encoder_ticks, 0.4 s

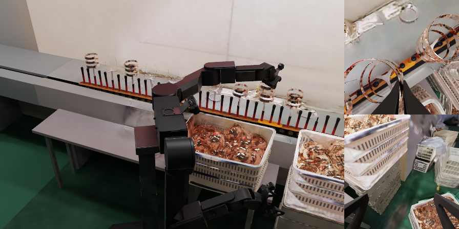R joints 2 5 -2 -112 -5 -1 41, 557 -239 279, 93 -3 -36, -3 -100 0, 99. L joints 89 -38 -81 52 80 40 -64, 782 432 478, 49 24 -84, 46 -89 1, 5. Torso joints 40. Base. Camera -42 -1136 1425, 12 82 -56, 99 -14 0
2069,2105,2022,774,1993,2033,2520,99,3061,1612,1122,2639,2960,2509,1318,5,40,0,0,2048

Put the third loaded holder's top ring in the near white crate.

2069,2105,2022,774,1993,2033,2520,99,3092,1615,1116,2632,2956,2505,1300,0,40,0,0,2048
